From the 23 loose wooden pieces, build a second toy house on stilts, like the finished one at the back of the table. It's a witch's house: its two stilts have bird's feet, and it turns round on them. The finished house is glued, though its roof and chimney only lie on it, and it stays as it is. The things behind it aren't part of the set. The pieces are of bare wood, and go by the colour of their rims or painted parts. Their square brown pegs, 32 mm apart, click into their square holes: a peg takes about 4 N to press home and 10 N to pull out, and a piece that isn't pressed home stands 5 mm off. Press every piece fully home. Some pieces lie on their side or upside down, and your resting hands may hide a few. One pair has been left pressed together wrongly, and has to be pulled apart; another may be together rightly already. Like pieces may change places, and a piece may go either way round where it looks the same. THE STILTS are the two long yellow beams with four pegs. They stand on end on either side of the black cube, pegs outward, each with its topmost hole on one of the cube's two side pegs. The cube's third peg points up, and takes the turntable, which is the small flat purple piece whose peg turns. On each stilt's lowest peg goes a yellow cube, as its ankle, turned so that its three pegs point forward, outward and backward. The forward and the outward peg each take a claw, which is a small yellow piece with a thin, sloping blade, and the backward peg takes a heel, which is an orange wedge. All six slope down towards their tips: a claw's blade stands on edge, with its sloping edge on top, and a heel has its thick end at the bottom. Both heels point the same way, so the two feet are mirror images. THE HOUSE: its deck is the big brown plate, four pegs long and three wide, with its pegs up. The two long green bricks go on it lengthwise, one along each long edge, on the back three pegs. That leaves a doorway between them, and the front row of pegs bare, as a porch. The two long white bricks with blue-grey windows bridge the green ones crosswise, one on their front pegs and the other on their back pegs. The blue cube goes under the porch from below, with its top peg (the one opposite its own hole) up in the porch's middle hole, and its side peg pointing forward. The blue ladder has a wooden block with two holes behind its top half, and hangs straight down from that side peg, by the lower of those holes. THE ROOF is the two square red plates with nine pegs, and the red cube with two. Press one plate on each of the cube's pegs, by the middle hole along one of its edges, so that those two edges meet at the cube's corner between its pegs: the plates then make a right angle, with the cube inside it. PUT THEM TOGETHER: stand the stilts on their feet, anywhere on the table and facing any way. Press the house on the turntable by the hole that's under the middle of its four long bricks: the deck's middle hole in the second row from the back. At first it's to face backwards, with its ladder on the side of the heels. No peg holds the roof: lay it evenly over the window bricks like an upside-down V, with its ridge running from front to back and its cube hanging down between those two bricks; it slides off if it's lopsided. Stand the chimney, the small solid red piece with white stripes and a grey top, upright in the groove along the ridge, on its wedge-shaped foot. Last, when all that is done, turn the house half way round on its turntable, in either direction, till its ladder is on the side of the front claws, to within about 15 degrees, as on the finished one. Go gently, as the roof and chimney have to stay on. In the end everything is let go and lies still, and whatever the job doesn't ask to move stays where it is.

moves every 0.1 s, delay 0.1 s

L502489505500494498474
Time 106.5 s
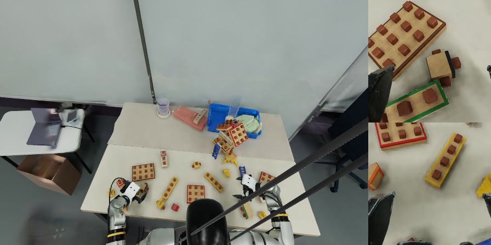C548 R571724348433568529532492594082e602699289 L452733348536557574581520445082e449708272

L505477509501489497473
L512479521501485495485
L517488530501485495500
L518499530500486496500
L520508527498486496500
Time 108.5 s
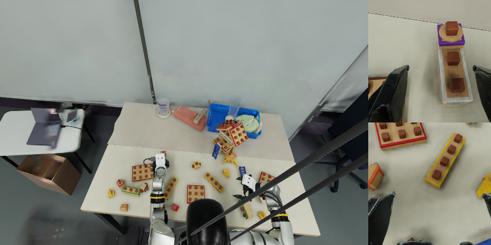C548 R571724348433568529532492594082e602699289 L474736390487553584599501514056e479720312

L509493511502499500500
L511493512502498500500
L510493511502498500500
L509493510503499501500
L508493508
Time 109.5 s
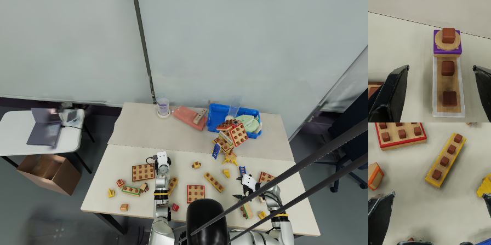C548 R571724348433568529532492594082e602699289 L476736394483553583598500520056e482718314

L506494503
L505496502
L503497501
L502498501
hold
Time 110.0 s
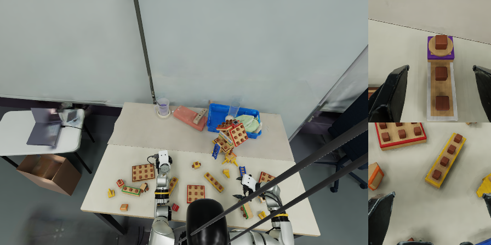C548 R571724348433568529532492594082e602699289 L477735395483552584598501519056e483718315

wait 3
L500504507501501499500
L499509513
L498514516
L496515513
L496512511
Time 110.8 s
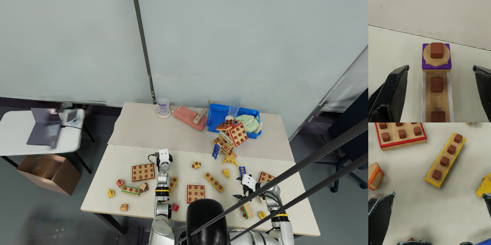C548 R571724348433568529532492594082e602699289 L478737399485551585598499518056e483716317

L497508507
L496506506
L496506505
L496506506
L496506505
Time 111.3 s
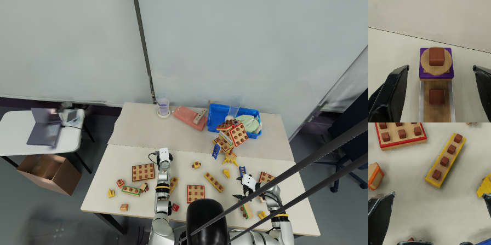C548 R571724348433568529532492594082e602699289 L477740403485551585598500518056e483713320

L496505505
L496505505
L496503504
L496503502
L496502500500500499460
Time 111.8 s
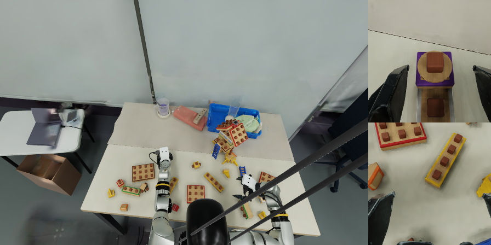C548 R571724348433568529532492594082e602699289 L477742405485551585598500518056e483711322

L496500500500500499460
L496500500500499500460
L497500500500499500470
L497500500500499500470
L498500500500500500470
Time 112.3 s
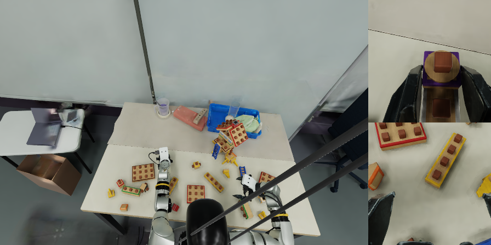C548 R571724348433568529532492594082e602699289 L477742405485551585598500518031e483711322

hold
hold
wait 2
Le486495501
Le474488503
L505503499e477488503
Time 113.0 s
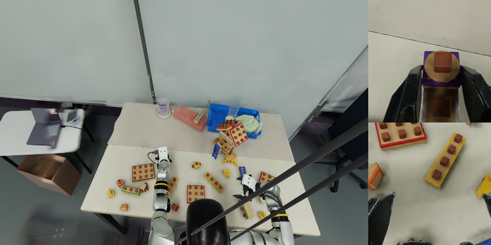C548 R571724348433568529532492594082e602699289 L475740405483550585598501518031e481710322

L511508497498501497490
L500504498
L488500499499497501490
L486500499499496502490
L490500499499497501490
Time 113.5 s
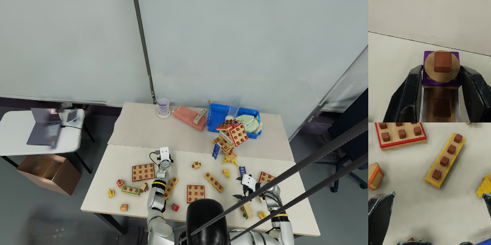C548 R571724348433568529532492594082e602699289 L478742405487551585599499516031e476708322

L494500500
L497500500
L497499500
L498499500
hold
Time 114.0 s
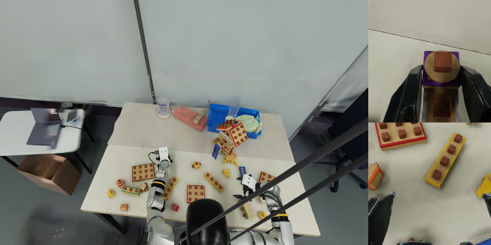C548 R571724348433568529532492594082e602699289 L477742405485551585598499518031e475708322

hold
hold
R493497497495500506465 L501488499
R485493495490500512465 L502477499501501500490
R479490493486500517478 L511473488503505492490
R478490492485501519495 L517476478503509486490
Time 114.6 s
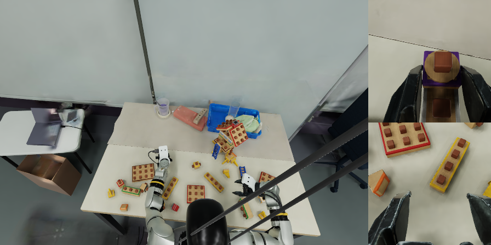C548 R569723347428565525533500594050e601699290 L476737404486551585599500517031e473708321

R478491491485501519500e501494504 L524478471504512481490
R477490492485501519500e502493504 L527475471505513480490
R478488492485500518500 L526476470505513480490
R477488493485500519500 L525477470505513480490
R478489493485500519500 L524477469505513480490
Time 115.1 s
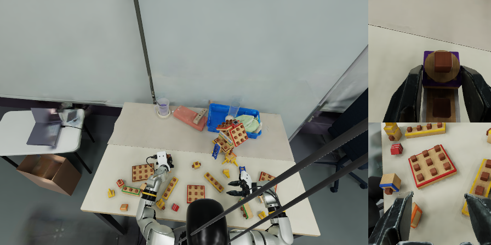C548 R559719344413548514531529591048e601698292 L485730391512548587597475500031e465714311

R478489492485500519500 L523478469505512480490
R478488492485501518500 L522478469504512480490
R478488493485501518500e498503502 L522479468504512480490
R477487492486500519500e498504502 L521479468504512480490
R478487492486499519500 L521479467504512480490
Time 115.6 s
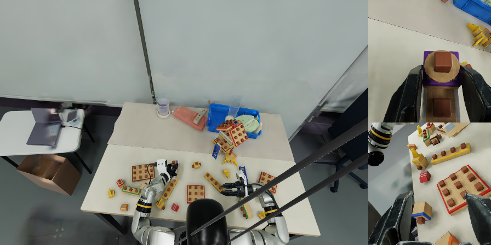C548 R551715341404526508522555581048e600701293 L496723377541537584584450481031e462718300

R478487492486499519500 L521479468504512480490
R478487492485499518500 L521480467504512480490
R478487492485499518500 L521480467504512479490
R478487491485499518500 L520480467504512479490
R480488491486500518500 L520480467504511479490
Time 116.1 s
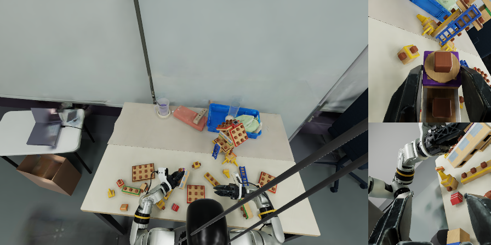C548 R542710339400501506505575566048e597706294 L506716363564518575563431464031e462721291

R481488491487499517500 L520480467504511480490
R488490495492499511500 L519480467504511480490
R494493497497499506500 L517482469503511481490
R498496497 L512488477502508486490
R498497497 L511490480501507488490
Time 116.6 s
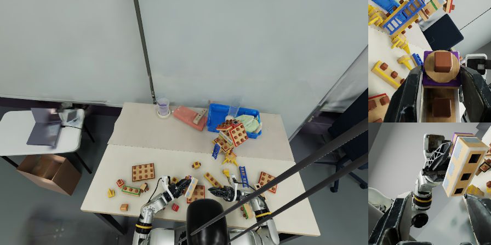C548 R536707337401486508493583556048e594710292 L514709350577495563535420451031e465724282

R498497498 L510492482501506489490
R498496498 L509492483500506489490
R499497499 L508494485500505491490
R499498499 L506496489500503493490
L505497490499503494490
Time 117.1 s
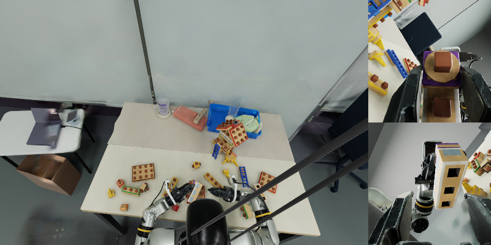C548 R536707336401485507491583556048e594711292 L518705343581484556520418446031e467725279

L503498492499502495490
L503498491499502495490
L504497491499502494490
L504497491499502494490
L503499493499502495490
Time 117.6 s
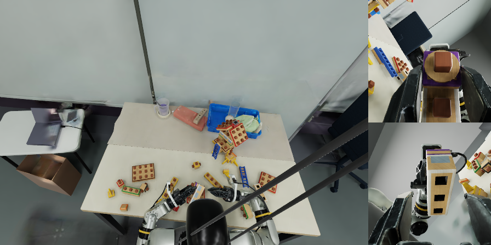C548 R536707336401484507491582556048e594711292 L520703340582478553514418445031e468725277

L501500496499501497490
L500501498
L499502499
L499502499
L499501499
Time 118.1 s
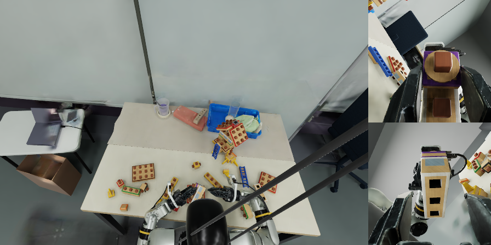C548 R536707336401484507491582556048e594711292 L521703339583476551511418444031e468725277

L499502499
hold
hold
hold
hold
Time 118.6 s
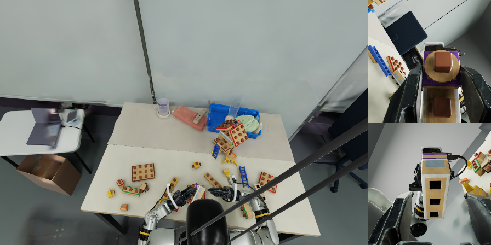C548 R536707336401484507491582556048e594711292 L521703339582476552510417445031e469725276

R492497501500501501500
R485495502500503502500
R487495501500502502500
R488496502
R489497502
R487497501
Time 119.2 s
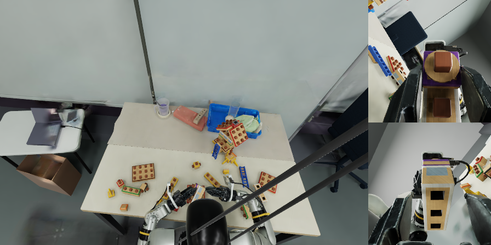C548 R531705337402483509491582556048e592713293 L521703339582476552510417445031e469726276

R492498500
R493499500
R493498501
R491498501
R494498500
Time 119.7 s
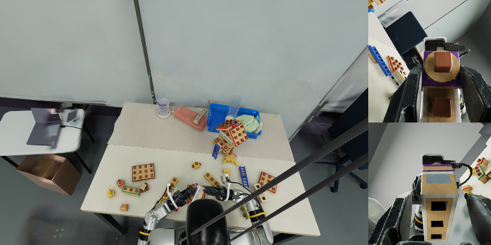C548 R527704337402483509491582556048e590715294 L521703339582476552510417445031e469726276

R494499500
R493499500
R494499500
R496499500
R498499500501500500460
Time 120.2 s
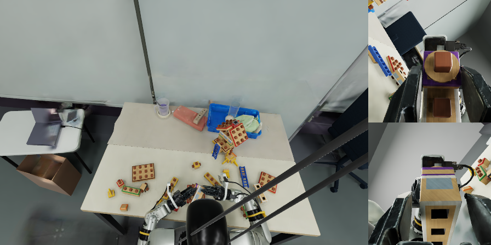C548 R525704338402483509491583556048e589715295 L521703339582476552510417445031e469725276

R499499500501500500460
R499499500501500500467
R499500500500500500470
R499500500500500500470
R500500500500500500470
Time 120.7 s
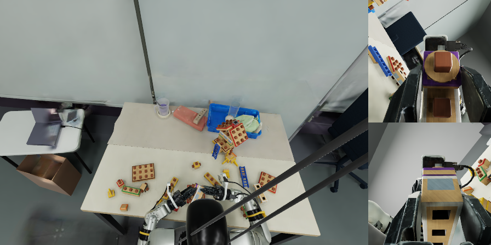C548 R525704338402482509491582556031e589715295 L521703339582476552510417446031e469726276

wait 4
R500501500 L499499502500499499490
R501502500499501499490 L497498504501497499490
R502504501 L494497506501496499490
R503506500498501498490 L493496508502495499490
R504507500498501498490 L491495509502494499490
R504509501497501497490 L489494511502493498490
R504509501498501498490 L489494511502494497490
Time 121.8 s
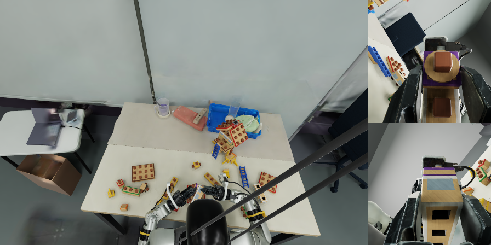C548 R525704338402482510491582556031e589716295 L521703339582476552510417446031e469726276

R505509501498500499490 L488494511501495496490
R505508501498502499490 L489494511502493497490
R504508500497504498490 L489494511503490498490
R504506500496504496490 L488493511504490500490
R504506501496502494490 L488492511505492503490
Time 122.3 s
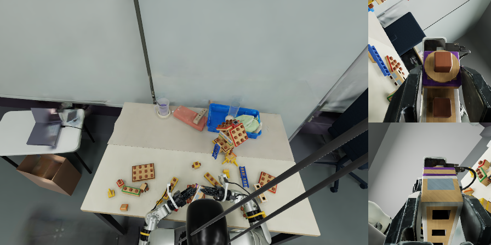C548 R525704337402481511490582556031e589716294 L521704339581475552509416447031e470726276

R504507502497499494490 L488492511503495502490
R504507502499497496490 L489492511502497500490
R504509502499498499490e497502502 L489494511501496497490
R504510501499500501490e495506497 L489496511500494495490
R505509500498502499490 L488496511501492496490
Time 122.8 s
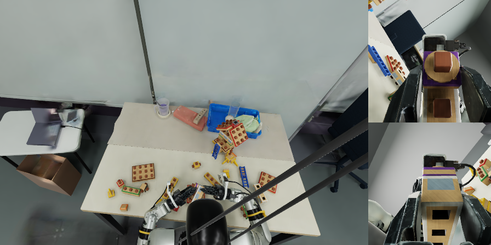C548 R525704338402481508489582556031e589715295 L521703339583476551509417445031e469726277

R506508500497503496490 L488495511502491499490
R506507500497502496490 L487493511503492499490
R507508500497502496490 L486492512503492499490
R507507500498501497490 L488494510503494499490
R506505500499501498490 L490495508502495500490
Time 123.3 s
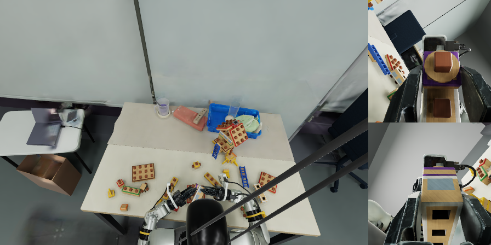C548 R525704337402482509490582556031e588716294 L521703339583476551509416446031e469726276

R506504501 L489495508502495500490
R506503500500501499490 L491496507501496500490
R507501500501501499490 L492498505501497501490e499500501
R507502501 L492498506501497501490
R506502502 L491498507501496500490
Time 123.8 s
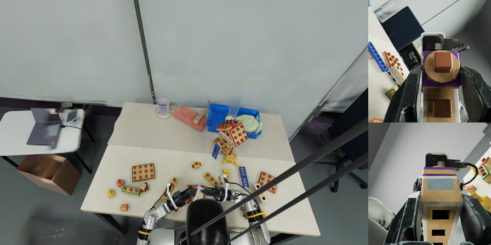C548 R525704336402481508488582556031e588716294 L521703337584476548508416446031e468725277

R506503503 L491498508501495500490
R506503503 L491498509500495500490
R506503503 L491498509500495500490
R506503503 L491498509501494500490
R506503503 L491499509501494500490
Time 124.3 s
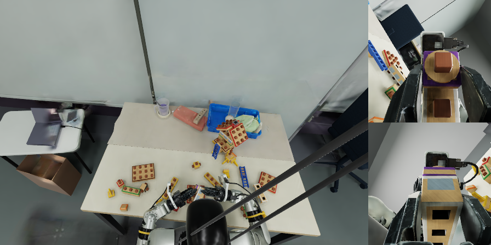C548 R525704336402481507488582556031e588716294 L521703337585477547507416446031e468725277

R506503503 L491499509501494500490
R503502504 L493500508501494500490
R501501505 L496501507501494500490
R498500506 L499501506501494500490
R497499505 L501501505501496500490
R498501504 L501502503500497501490
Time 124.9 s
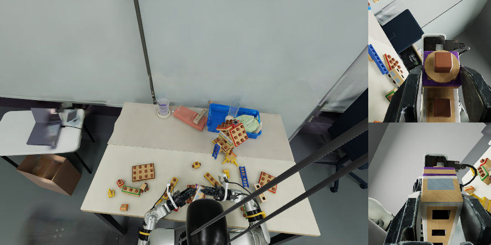C548 R525703337402482508490582557031e588716294 L521703338583475550508417445031e469726276

R499502502 L501503502
L501503501
L501503501
L501503501
L501503500
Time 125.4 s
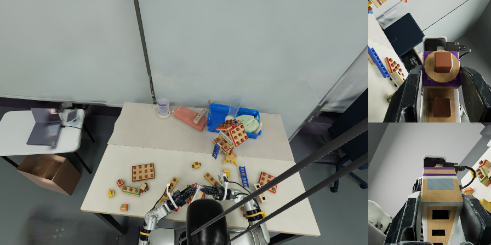C548 R525703338402482509490582557031e588716295 L520703339582475552509417445031e470726276

L501502500
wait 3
R501502500 L498499502501499500490
R502504500499501499490 L496498505501497500490
R503505500498501498490 L493496507501496499490
R503506500497501498490 L491495508502495498490
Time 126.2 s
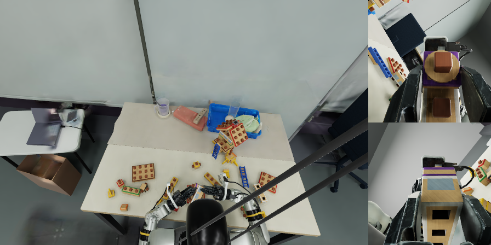C548 R525704338402482510491582556031e588717295 L521703339581476553510417446031e470726276

R504508500497501498490 L489493510502494498490
R505509500497501497490 L487492513503493497490
R505510500498501498490 L487492512502493496490
R505509500498500499490 L486492512501494495490
R505508500498502499490 L486491512502492495490
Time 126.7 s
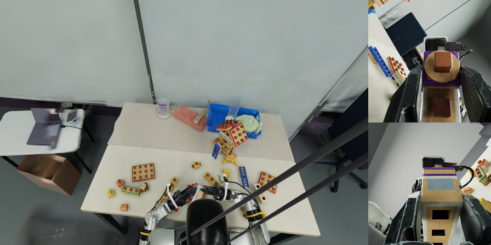C548 R525704338402482510490582556031e588717294 L521704339582476552510416446031e471726276

R504508500496504498490 L486491512503490496490
R504506500496503496490 L485490512505490499490
R504506500496502494490 L485490512506491501490
R504506500498499494490 L486489512504494500490
R505507501499497496490 L486490512503497498490
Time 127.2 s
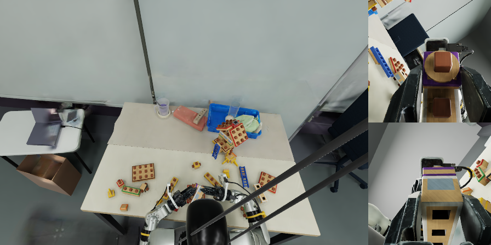C548 R525704338402483512492583555031e588717294 L521704339581477553512417446031e471726276

R505509500499498498490 L486491511501496496490
R505510500499500501490 L487493511500494493490
R504508499498503500490 L486491511502491493490
R504508500496505498490 L486492512504489495490
R502500498498502500490 L496498502502497501490
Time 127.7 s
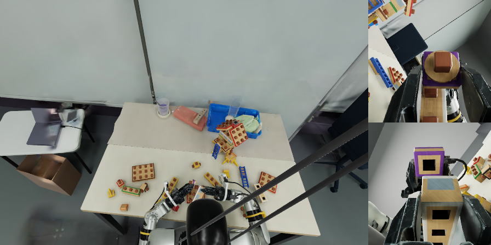C548 R526707338402485512494584554031e588716294 L518701342577472557510417445031e471726276

R503495499500499501490 L497498501501500502490
R504497499 L497498501
R505498499 L495497501
R504497499501500501490 L497499499500501500490
R503496499502500501490 L499501497500502501490
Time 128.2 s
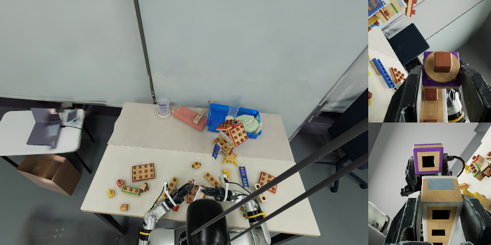C548 R526707338402486511494584553031e589716294 L517701342578473557512418445031e470726276

R503495499502500502490 L501502496499503501490
R503494498502499502490 L502502495499504501490
R503493498503499503490 L503502494499505501490
R503494498503500502490 L502502494499505501490
R503495499503500502490 L500501497499503500490
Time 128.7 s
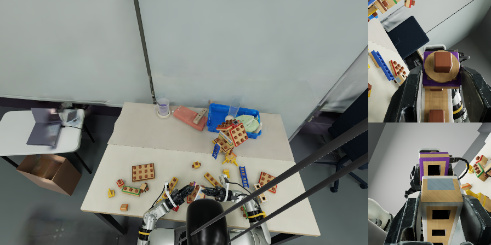C548 R526706337402484510492583555031e589716294 L519702340581476553512417445031e469726277

R502496500
R502498500 L498498501
R502498501 L498498501
R502498501 L498499501
R502499500 L498499501
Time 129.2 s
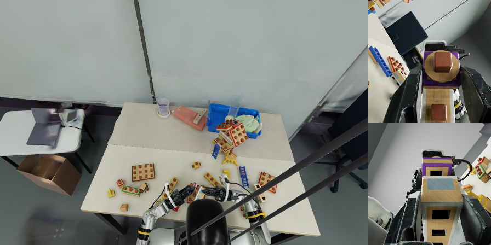C548 R526705337402482509490582556031e589716294 L519703339582477552510417446031e468725277

R502499501
hold
hold
hold
hold
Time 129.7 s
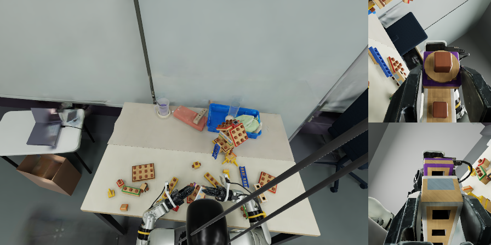C548 R527704337402482509490582557031e589716293 L519702340582476552510417446031e468725277

L500491502
L500482503500500501490
L493497507502498509490
L487516509503497515490
L475527506502495520490
L466527501502494521490
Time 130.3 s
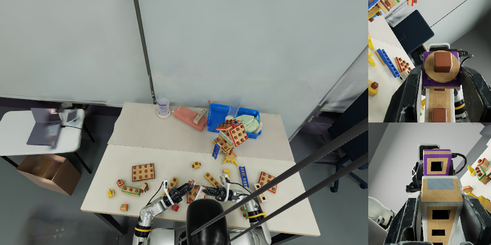C548 R527704337402482509490582557031e589716293 L516702342583484553520420444031e464723279

L472517498502496515490
L472513496503496515490
L467512493503496517490
L471511494503496515490
L470509494504496515490
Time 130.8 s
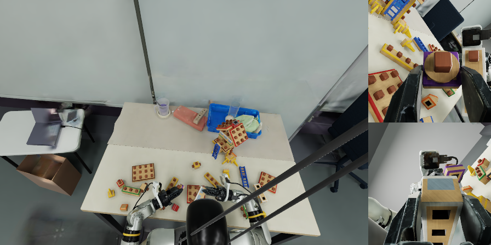C548 R527704337402482509490582557031e589716293 L503710339582504557542428444031e456717273

L466511493504496517490
L470511494502496516490
L469510495503496516490
L465512493504496518490
L469511495503496516490
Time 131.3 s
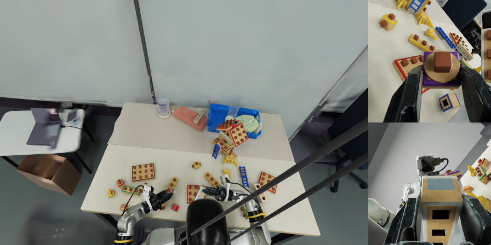C548 R527704337402482509490582557031e589716293 L491714336578518560557440444031e452711267

L467511496503495517490
L463514495503495518490
L466514496503495517490
L466515496503495517490
L464519495503495519490
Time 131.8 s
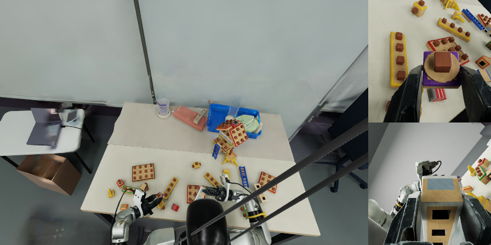C548 R527704337402482509490582557031e589716293 L479719333570532564571457444031e452706260

L468518496502495516490
L470521497503495517490
L469526497503495519490
L474525497502495516490
L477527497501496516490
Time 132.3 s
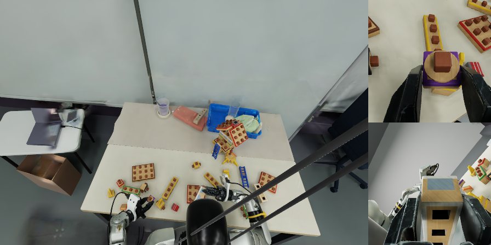C548 R527704337402482509490582557031e589716293 L467727331557543570582477447031e453705257

L479528497501496516490
L479530497501496516490
L485520497500497511490
L488518497500498509490
L490516498500498507490
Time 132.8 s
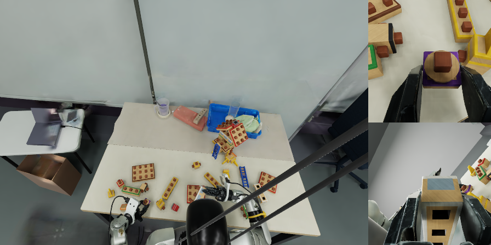C548 R527704337402482509490582557031e589716293 L461737331547550573586492450031e456707256

L490517498500497507490
L492515498499498506490
L493512498499498505490
L494511498499498504490
L494511498499498503490
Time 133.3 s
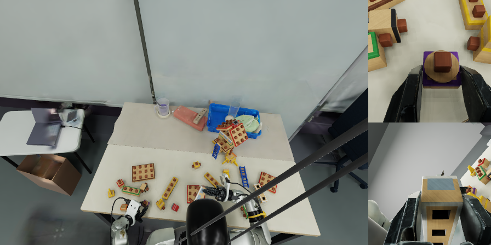C548 R527704337402482509490582557031e589716293 L460742331543552574587498451031e457709256

L495511498
L495511498
L495508497
L495505497
L496503497
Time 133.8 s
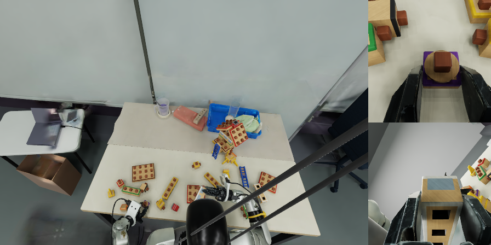C548 R527704337402482509490582557031e589716293 L460745331542552574587498451031e458710256

L496503497
L496503497
L496503497
L496502498
L497501499
